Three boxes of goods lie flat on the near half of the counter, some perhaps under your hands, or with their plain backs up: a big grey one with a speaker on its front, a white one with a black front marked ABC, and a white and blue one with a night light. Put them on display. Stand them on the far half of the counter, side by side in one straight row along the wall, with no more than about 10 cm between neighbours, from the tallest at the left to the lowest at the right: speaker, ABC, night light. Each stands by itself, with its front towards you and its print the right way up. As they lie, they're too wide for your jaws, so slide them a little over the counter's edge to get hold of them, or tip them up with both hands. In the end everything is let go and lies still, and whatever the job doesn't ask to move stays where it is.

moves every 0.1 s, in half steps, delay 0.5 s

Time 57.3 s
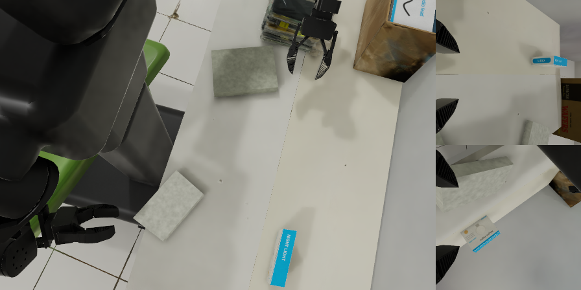C574 R439722264599508512514420441070e374639230 L555713354479558421404504528059e499640434

R500526498477474486500
R502528498477474486500
R504530497477474484500
R506530499477474484500
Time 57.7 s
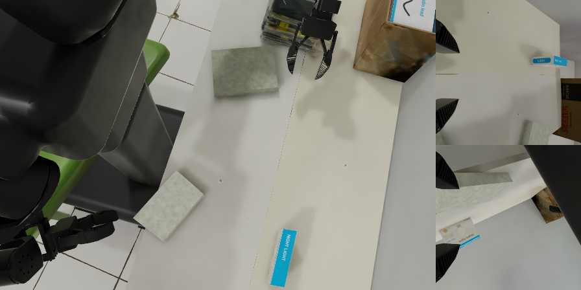C574 R438726265596501530514410458068e377643230 L555713354479558421404504528059e499640434

R510530498477476486500
R508520498486486493500
R506516499491490494500
R503518504491488494500
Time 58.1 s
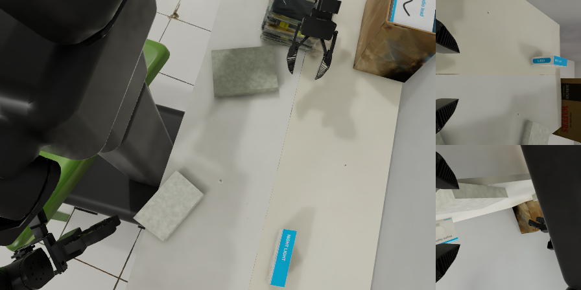C574 R437731264588498548511403476068e382648229 L555713354479558421404504528059e499640434

R508518498488488492500
R506514499491490494500
R504510501493492495500
R503510504493492495500
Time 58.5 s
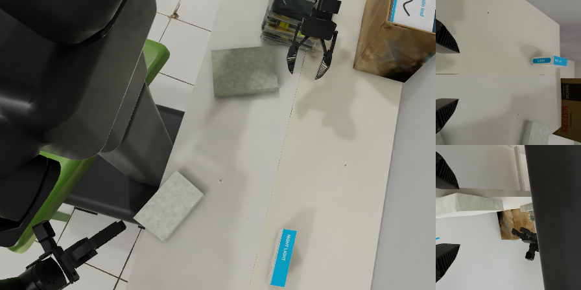C574 R438736264581498558507401488068e386652228 L555713354479558421404504528059e499640434

R504512501493490495500
R504512501493492495500
R504506501
R501502504
